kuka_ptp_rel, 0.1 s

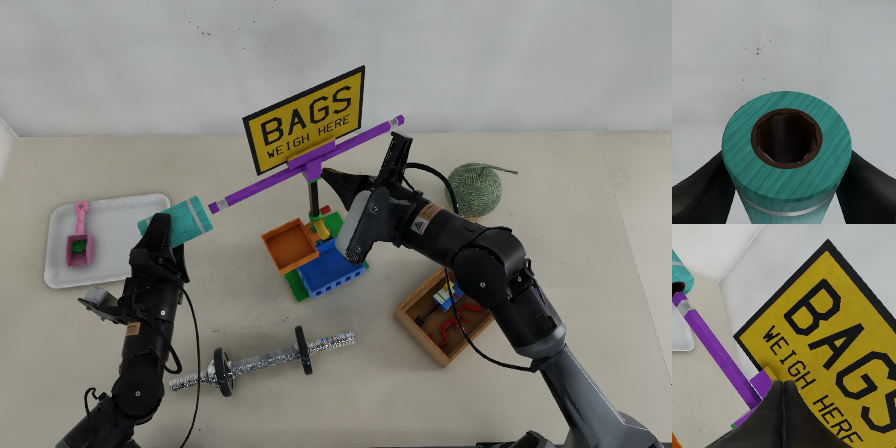R joints 34 80 -93 30 35 -71, 332 -12 485, 64 72 -26, 67 -35 66, 0. L joints -38 51 -35 -75 -37 -20, 307 224 379, 100 -5 -1, 1 1 100, 54. Camera -2 -7 1046, 43 -1 -90, -2 -100 0

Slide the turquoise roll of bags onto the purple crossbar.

L: PTP_REL {A1 -0.33, A2 0.11, A3 -0.13, A4 -0.18, A5 -0.33, A6 0.16}
L: GRIP(13.2)
